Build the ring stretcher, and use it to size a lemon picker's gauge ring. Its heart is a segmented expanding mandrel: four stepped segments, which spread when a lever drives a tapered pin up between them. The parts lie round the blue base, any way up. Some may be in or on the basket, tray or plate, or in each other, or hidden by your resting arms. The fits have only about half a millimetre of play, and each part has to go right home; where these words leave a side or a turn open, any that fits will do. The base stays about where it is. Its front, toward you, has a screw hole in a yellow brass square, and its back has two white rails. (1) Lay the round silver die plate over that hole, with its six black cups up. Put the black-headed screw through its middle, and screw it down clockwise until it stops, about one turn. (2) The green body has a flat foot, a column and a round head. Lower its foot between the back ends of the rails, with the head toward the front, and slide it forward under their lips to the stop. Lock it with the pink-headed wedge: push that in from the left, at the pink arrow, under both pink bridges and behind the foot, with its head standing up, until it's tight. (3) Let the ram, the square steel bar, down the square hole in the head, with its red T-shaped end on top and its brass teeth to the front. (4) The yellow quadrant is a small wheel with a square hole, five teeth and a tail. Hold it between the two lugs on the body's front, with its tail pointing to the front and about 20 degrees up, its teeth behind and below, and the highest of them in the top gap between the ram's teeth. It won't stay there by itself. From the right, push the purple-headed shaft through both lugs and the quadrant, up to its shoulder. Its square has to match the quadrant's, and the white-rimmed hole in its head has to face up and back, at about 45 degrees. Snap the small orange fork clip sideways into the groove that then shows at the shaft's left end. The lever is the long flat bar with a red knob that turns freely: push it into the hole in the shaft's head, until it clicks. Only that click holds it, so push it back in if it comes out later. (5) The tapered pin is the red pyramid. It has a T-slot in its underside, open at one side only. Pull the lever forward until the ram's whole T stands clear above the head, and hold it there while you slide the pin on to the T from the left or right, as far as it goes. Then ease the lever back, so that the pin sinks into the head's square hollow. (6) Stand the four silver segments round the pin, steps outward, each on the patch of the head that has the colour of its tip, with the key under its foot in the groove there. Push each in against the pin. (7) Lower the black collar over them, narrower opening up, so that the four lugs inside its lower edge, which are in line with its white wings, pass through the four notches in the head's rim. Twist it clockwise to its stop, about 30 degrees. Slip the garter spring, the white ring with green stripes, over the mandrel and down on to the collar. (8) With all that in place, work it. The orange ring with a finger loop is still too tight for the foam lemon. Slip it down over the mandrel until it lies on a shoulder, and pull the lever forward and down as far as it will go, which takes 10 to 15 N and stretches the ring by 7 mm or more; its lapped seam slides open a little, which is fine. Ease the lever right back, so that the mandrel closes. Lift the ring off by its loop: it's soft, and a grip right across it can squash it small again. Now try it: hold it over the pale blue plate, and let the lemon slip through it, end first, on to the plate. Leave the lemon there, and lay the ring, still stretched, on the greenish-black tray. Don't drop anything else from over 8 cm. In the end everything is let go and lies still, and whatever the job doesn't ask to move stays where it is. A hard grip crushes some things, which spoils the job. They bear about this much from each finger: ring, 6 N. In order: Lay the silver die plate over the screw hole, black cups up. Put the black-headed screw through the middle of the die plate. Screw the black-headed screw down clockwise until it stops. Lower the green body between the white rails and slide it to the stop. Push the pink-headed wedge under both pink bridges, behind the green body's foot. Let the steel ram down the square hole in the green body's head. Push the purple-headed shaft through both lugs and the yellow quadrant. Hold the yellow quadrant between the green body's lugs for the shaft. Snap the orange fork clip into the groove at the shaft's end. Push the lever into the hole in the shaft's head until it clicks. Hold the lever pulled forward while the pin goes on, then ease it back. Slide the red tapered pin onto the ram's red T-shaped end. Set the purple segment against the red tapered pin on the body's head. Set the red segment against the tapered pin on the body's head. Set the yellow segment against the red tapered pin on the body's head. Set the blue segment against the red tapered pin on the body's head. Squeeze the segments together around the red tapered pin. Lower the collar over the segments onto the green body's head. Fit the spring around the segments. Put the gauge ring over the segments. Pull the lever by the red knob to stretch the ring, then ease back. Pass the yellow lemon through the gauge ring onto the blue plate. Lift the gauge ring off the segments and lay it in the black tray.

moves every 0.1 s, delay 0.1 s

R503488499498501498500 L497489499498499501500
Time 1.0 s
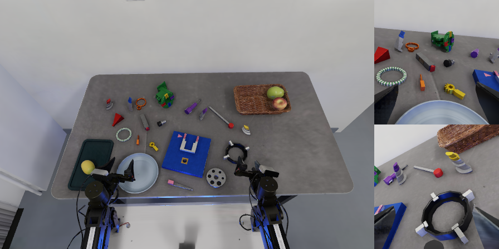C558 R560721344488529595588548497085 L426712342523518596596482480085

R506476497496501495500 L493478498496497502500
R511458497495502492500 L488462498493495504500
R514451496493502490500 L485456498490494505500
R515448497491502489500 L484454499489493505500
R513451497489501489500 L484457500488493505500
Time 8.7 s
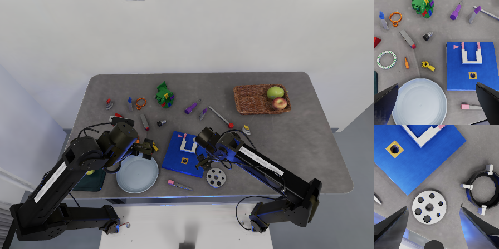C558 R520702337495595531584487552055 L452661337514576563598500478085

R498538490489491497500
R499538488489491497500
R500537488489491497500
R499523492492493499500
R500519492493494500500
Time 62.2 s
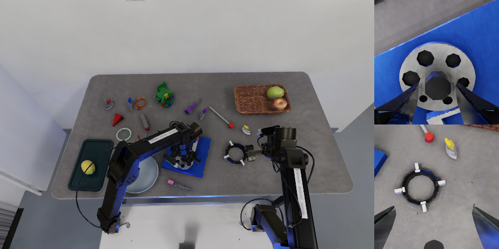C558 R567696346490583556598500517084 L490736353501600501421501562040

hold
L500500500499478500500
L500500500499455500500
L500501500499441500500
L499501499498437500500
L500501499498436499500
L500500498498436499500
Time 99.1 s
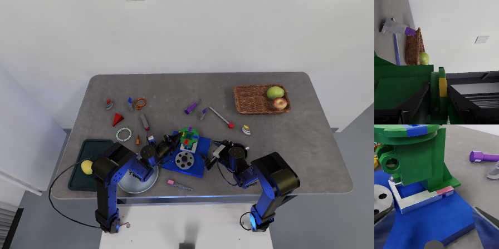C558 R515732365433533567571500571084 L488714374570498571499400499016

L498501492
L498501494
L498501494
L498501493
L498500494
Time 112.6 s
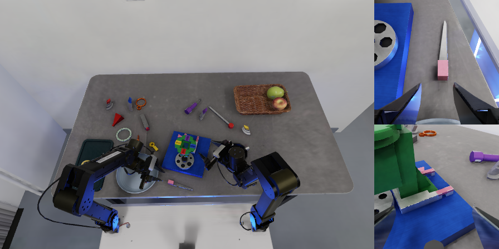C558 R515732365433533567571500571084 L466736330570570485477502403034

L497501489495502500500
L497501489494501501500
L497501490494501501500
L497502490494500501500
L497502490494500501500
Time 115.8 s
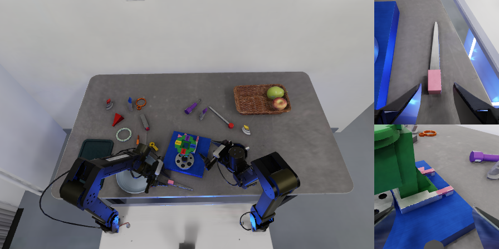C558 R515732365433533567571500571084 L472743326569570480474499404034

L507509498
L505507499
L502504500
L500503500
L499502499500500500465
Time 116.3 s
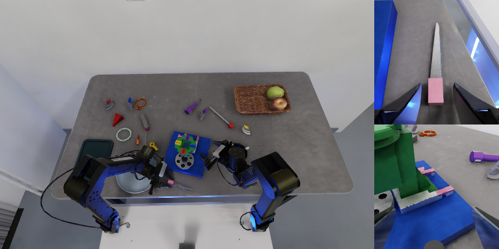C558 R515732365433533567571500571084 L475745325569569481474499403034

L499502499500500500465
L499502499500500500479
L498502499500500501486
L498502499500500501486
L498502499499500501486
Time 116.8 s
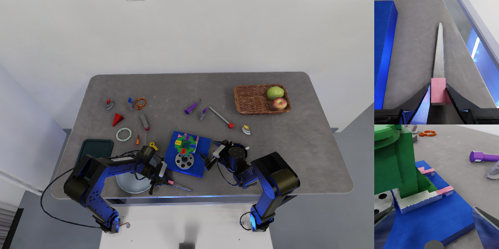C558 R515732365433533567571500571084 L475745325570569481474500403015

L498495499
L498488499
L499477499
L499472499
L499478498
L499486497
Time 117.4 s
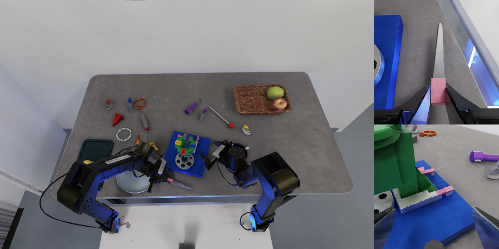C558 R515732365433533567571500571084 L475737326569570481474500403015

L499494497
L499497498
L500499499
hold
hold
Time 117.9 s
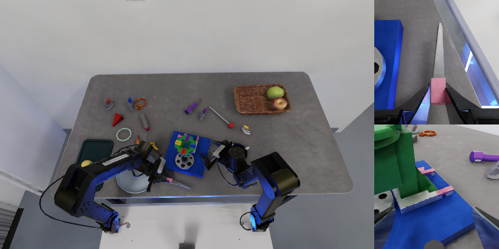C558 R515732365433533567571500571084 L474735325569570481474499403015

R506498506498503498500 L496496510
R511497513496505497500 L493493521501499501490
R518496518494508496500 L488491529
R521497517492508495500 L485490530500501501490
R521497515493508495500 L484491528500501502490
R522495512493508495500 L483491525
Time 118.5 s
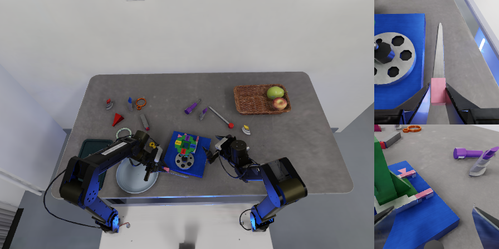C558 R521729371441540570577501564084 L470731338568571483476500403015

R523493510492508495500 L480491525
R523491509493507495500 L479491525
R524491506492507495500 L480491525
R526490503491508495500 L481491526
R525489502493508496500 L483492523
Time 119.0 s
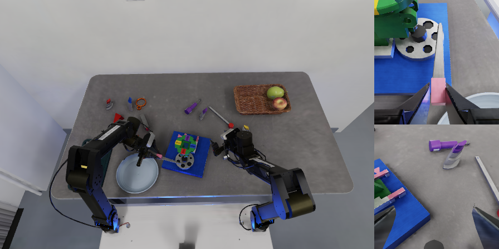C558 R531724376452551572584502554084 L461726352568572484476501403015

R525489498492507496500 L491495525
R527486495492507496500 L498498529
R525485494493507496500 L501500528
R525485490492507495500 L502503529
R526484486491508495500 L504505531
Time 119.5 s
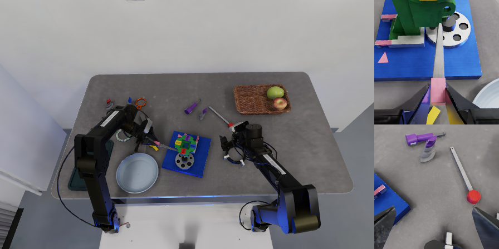C558 R543717375464561571590503544084 L459724367568572483475501403015

R524484487493507496500 L504506527
R523485482492507497500 L504508524
R524483478491507497500 L504509525
R523483478492507496500 L504510523
R521484475492506496500 L504512519497500499490
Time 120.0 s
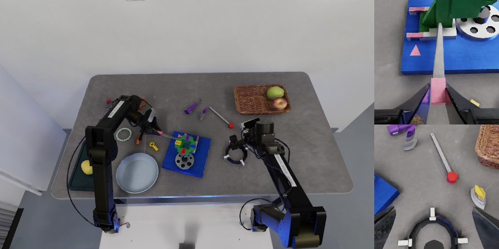C558 R554708368475570567594502533084 L461727383568572483475502403015

R520484471492506497500 L504513518
R520483470492507497500 L505514518
R516486471493506497500 L504513511
R513489473494505498500 L503512505
R510491477495503498500 L502510502
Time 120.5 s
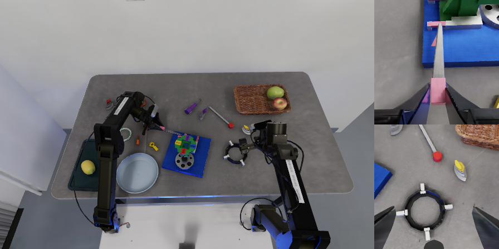C558 R562701356484578561597501523084 L462733392568572483475501403015

R508492482496503498500 L502508501
R506494485497502498500 L502507500
R505494488498502499500 L502506500
R504496492 L501505499
R503496493499501499500 L501504499
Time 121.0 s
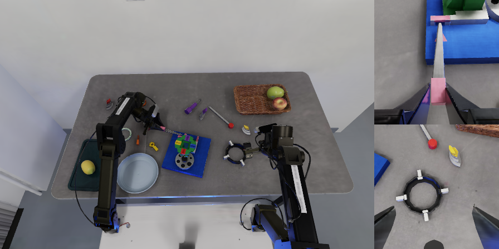C558 R565698349488581557598501520084 L462736393568572483475501403015

R503496493 L501505498
R503495492499501499500 L502505498
R503495491498501499500 L502506498
R503495492 L501505498
R503497495 L501505498
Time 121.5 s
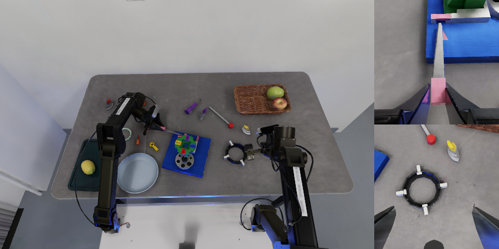C558 R566697347489582556598501518084 L462736393568572483475501403015

R502498497 L501504497
R501498499 L501503497
R500498499 L502503498
R500498499 L502502498
R500498499 L501502498
R500498499 L501502498
R500498499 L501502498
R500498499 L501502498
L501502497
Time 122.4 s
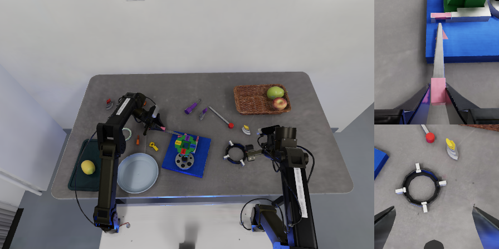C558 R566696346490583555598500518084 L462737393568572483475501403015

L502503497
L502503497
L501502498
L501502498
L501502497
L501502497
L501502497
L501502498
L502502498
L502502497
L501502497
L501502497
L501502498
L501502497
L501502497
L503503497498500500490
L504505497
L503506497498500501490
L502505497
L501504498
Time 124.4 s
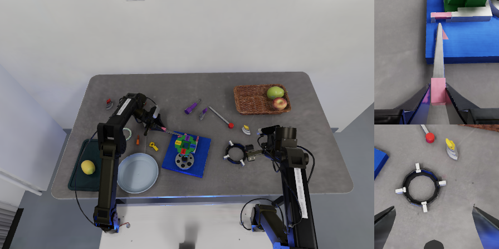C558 R566696346490583555598500518084 L463738393567572483475500403015

L500504498
L500504498
L499504498
L499504498
L500504498
L500504498
L499504498
L499504498
L499504498
L499504498
L499504498
L500503498
L500502498
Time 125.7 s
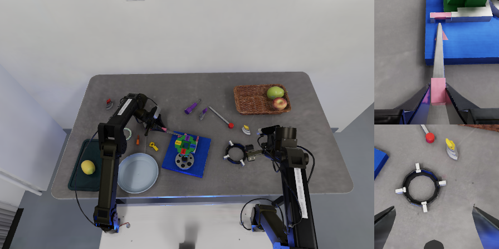C558 R566696346490583555598500518084 L464738393567572482474500403015

L499502498
L499502498
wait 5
L502502499501501502490
L504503499
L505503500501501503490
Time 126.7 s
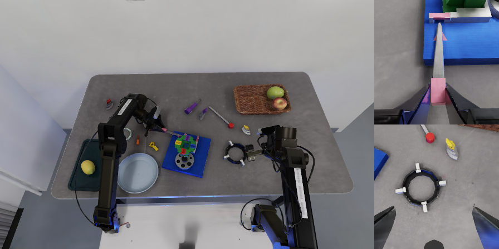C558 R566696346490583555598500518084 L464739392568571481475499403015

L507502500
L507502500
L506502500
L506502500
L506501500
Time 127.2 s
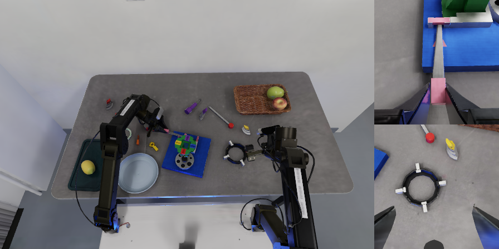C558 R566696346490583555598500518084 L467739391567572481474498403015

L507501500
L507501500
L507501500
L507501500502500501490
L507501499
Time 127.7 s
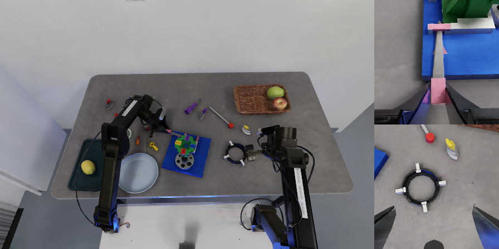C558 R566696346490583555598500518084 L470739391566572481474498403015

L507501499
L507501499
L508501499501500500490
L507501500
L508501499
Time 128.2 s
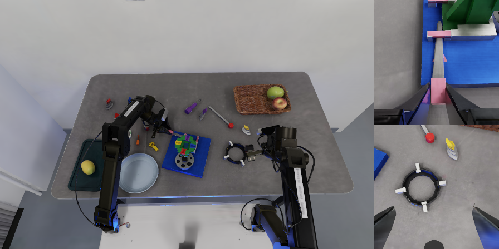C558 R566696346490583555598500518084 L473739390567572481474499403015

L509501498
L509501498
L509501498
L509501498
L508501498
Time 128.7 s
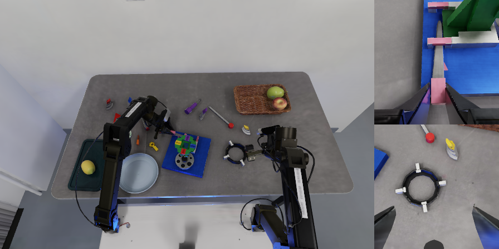C558 R566696346490583555598500518084 L475739389567572482474499403015

L509501498
L509501497
L509501497
L509501498
L509501498
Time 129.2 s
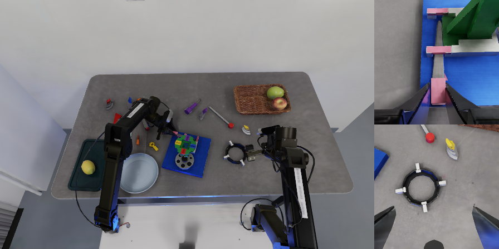C558 R566696346490583555598500518084 L479739388567572482474499403015

L509501498
L509501498
L509501498
L508501498
L509501498500500499490
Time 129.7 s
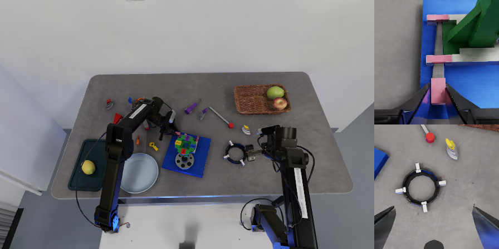C558 R566696346490583555598500518084 L482739387567572482474499403015

L509501497
L509501498
L510500497
L511499497500501498490
L510498497
